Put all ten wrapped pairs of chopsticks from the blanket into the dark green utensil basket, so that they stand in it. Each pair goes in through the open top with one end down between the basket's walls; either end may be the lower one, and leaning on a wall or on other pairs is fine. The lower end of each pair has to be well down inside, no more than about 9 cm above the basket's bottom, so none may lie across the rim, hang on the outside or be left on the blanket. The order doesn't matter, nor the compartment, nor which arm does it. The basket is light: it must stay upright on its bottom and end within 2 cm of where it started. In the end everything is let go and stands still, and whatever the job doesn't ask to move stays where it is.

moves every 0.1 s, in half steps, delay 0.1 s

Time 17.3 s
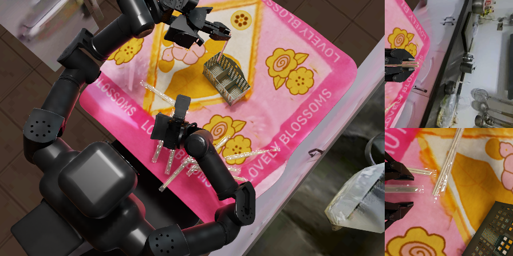C580 R484854311509594533596500472037e526803226 L527782370592528473476489404010e406790349

Re518472504 L512500498
Re522466507 L513500500499498498492
R504498500 L513500500
L508500498499498498492
hold
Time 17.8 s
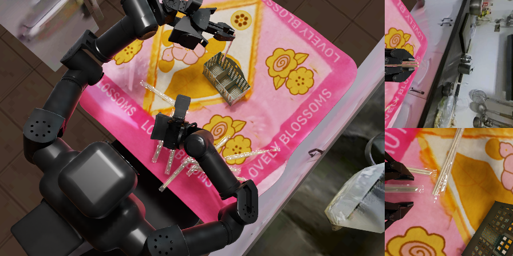C580 R484854311510594533596500473037e528799227 L530782370593526475477489403010e408790348

Re511480503
Re511482503
R504500500
hold
hold
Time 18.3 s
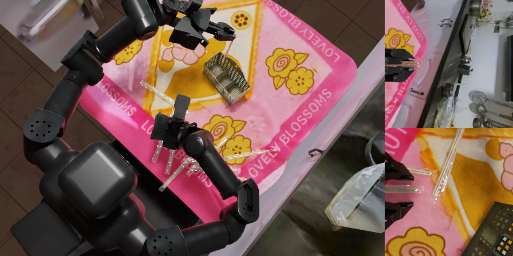C580 R483854311509594533596500473037e529798227 L530782370593526475477489403010e408790348

hold
hold
hold
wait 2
R497512499500500500495 L497524499
R497526499500500500495 L495550496
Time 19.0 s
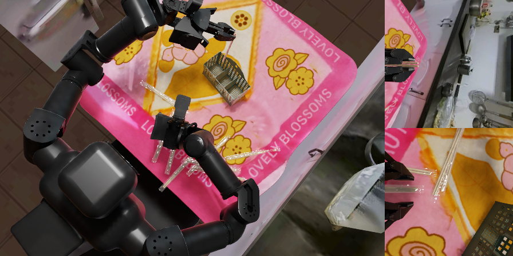C580 R483854312509594533596500473036e529798227 L530782370593526475477489403010e408791348

R497532499 L491574496
R497532499 L491578496
R497528499e501496502 L490578494
R499518498e506488503 L494548497
R502512499 L494544497
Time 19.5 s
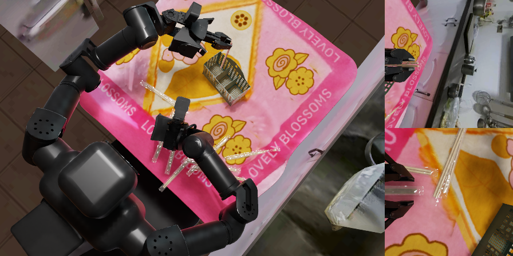C580 R483861311509594533596501473032e528799227 L529798368593525475477489403010e404799345

R503512501 L495542498
R502512499 L492552498
R500512500 L495542498
R498510501 L496534500
R497508499 L496526500
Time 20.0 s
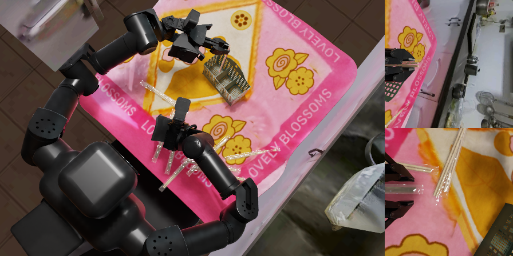C580 R483863312509594533596500472032e528798228 L528807368594525475477489403010e401803343

R497506499e505490504 L496522500
R498506501e506488503 L496518500
L496520500
R500502500 L498520501
L498520501
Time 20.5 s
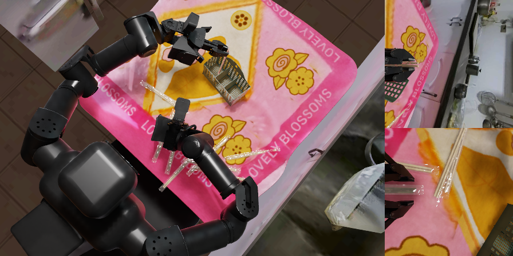C580 R483864311509594533596500472032e529797228 L527810367594525475477489403010e401805342

R500504500 L497518499
L497512499
R500502500500500500468 L497508499500500500520
R500502500500500500468e504492503 L498506501500500500520
R500502500500500500479e504492503 L498504501501500502516
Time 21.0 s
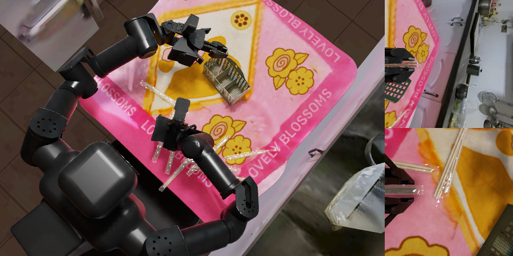C580 R483864312509594533596500472016e529797228 L527813367593525475477489403018e400805342

R501502497500500500492 L499502503501500502505
R501502497500500500492
R501502497500500500492
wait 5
R500496500 L479492502500502500500
R500488500 L454484504501506502500
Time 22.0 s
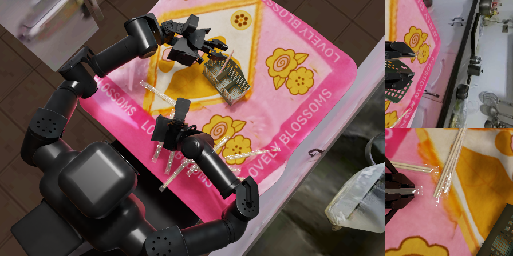C580 R483864312509594533596501472009e529796228 L526813367593526475477489403028e399805342

R503476501502500499492 L436484498500516504500
R503462505505500497492 L431488489501526506500
R502462508506500499492 L443494490502522508500
R503456510511502499492 L451500485505526509500
R507450510514504497492 L450504474506534511500
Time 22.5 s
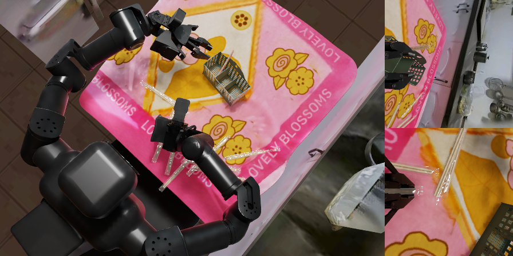C580 R483859311510593535596500472009e531794227 L511811366586531459461488409028e391801346

R508444511516504496492 L452510482507536512500
R508446511517504498492e516478487 L457512482506536511500
R510448511519504497492e515476485 L462514484507536510500
R512450510518502495492 L464514483510536511500
R509450509516502496492 L469514485512536510500
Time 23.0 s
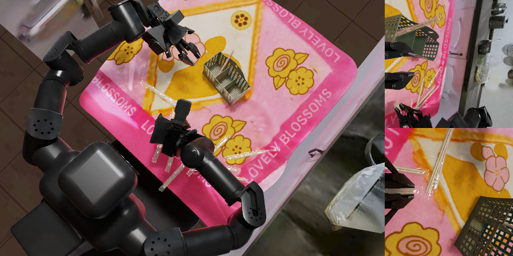C580 R485848312514588546595501469009e534791223 L498814360564542436434488426028e392794350

R511450512518504495492 L475514482511536508500
R514450513518504495492 L475514484511536508500
R512452510518504495492 L475514484513536507500
R515450510518504495492 L476514485514536504500
R513450511516504496492 L476516485514536504500
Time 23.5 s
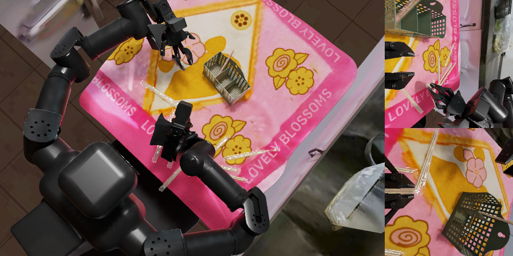C580 R488838314519580557594501466009e535789219 L491817356537553424414490451028e398789351

R515452512516504496492 L478516484514536504505
R516450514518504495492 L480514483514538501505e527470504
R519452515518504495492 L479516486514538501500e522452511
R517452516518504495492e509482491 L474518489517536502500
R519452515518504495492e510480493 L475522491517536502500
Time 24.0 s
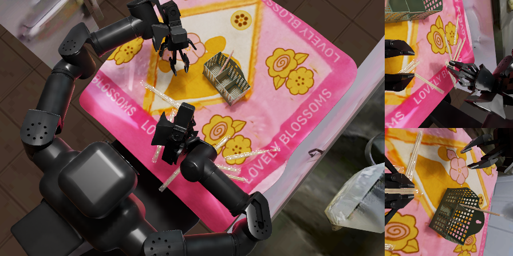C580 R493828317524571566593502463009e537787216 L485821352510564423402493481032e405783352

R519452515517502493492 L476520488516536501500
R519454515517504493492 L477520490519536501500
R520454517518504495492 L477520490520536499500
R522454516518504495492 L478520489519538497505
R525454516517504493492 L480518488515538494505
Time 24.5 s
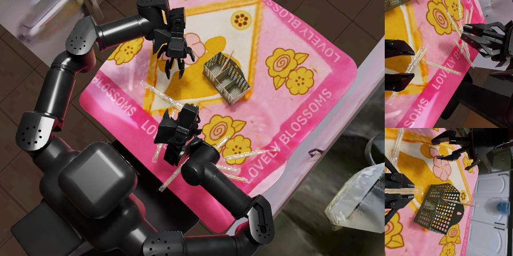C580 R498818320530560574592503461009e538784214 L478825349488575435401495512033e410774353

R523456517517504493492 L482518487515536494500
R523456517517504493492 L481518490517536493500
R525456516515504494492 L485518488515538490500
R525456518516504496492 L486516487513538491500e511476499
R528456519518504495492 L486516487512536489500e511470499
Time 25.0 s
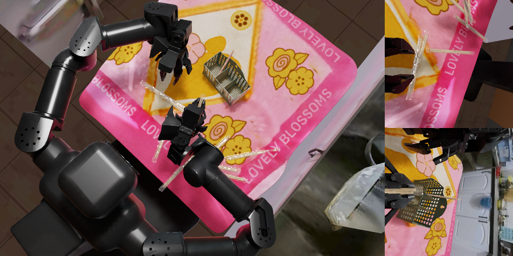C580 R503809323536548580591503458009e539783212 L474830347475584453410497543037e412771352

R529460521517504493492 L484516491515536490500
R529462521517504493492 L485518492514536488500
R531462520517504493492 L486518491513538486500
R533464519515506494492 L488516490510536485500e501474502
R531466520514506493492 L490514489509536484500e499470503
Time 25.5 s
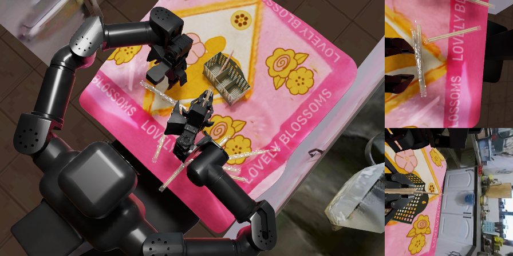C580 R510801328541534585589504455009e539783211 L470835345473592472428499569037e412766353

R529464521516504492492 L486514496513536486500
R529466521517504493492e496514500 L486516491510536485500
R531468520515504494492e494516501 L493514490507536483500
R532472522515504494492 L493514488504538482500
R532470522515504494492 L494514489504536482500
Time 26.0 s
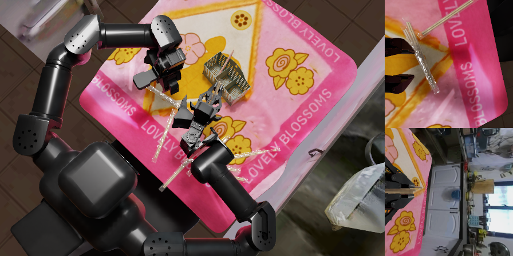C580 R518794333546521586588503453009e538785211 L467839345480597490453500588037e409764354

R532472522515506494492 L494514489503536480500
R530472523515506494492 L496514488503536480500
R530474523515504494492 L496514488501536481500
R533476523516504492492 L499514489500536479500
R535476522516504492492 L497514490498536479500
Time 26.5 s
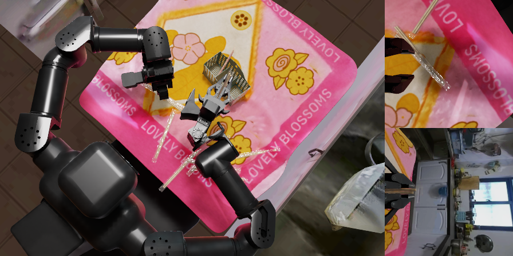C580 R526788338550507586586504450009e538786213 L465843345494600499484500599037e402770355

R533480523514504493492 L497512490498536479500
R533482523514504493492 L500512491498536479500e462508504
R530482523514504493492 L501510493498536479500
R532484522512506493492e488524515 L500508496498540479500
R531486524514506493492e485526519 L497508495498540479500
